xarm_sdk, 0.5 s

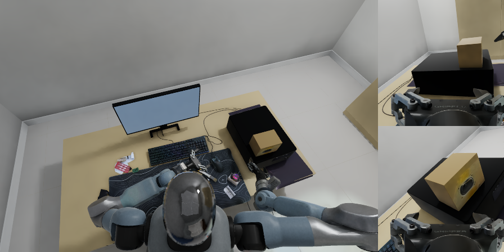R 402 -386 263, 86 -12 -49, -36 -82 -44, 102. L 445 -94 254, 61 -74 -28, -79 -59 -18, 102. Camera -84 -6 1367, 55 2 -83, 3 -100 -1
right.set_servo_cartesian([402.0, -385.9, 263.1, -137.9, -48.8, -58.2])
right.set_gripper_position(839)
left.set_servo_cartesian([444.7, -94.3, 254.0, -147.5, -70.9, -84.3])
left.set_gripper_position(839)

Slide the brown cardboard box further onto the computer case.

right.set_servo_cartesian([403.2, -386.5, 265.5, -137.6, -48.9, -58.3])
right.set_gripper_position(842)
left.set_servo_cartesian([444.9, -93.7, 254.0, -147.7, -70.9, -84.2])
left.set_gripper_position(844)
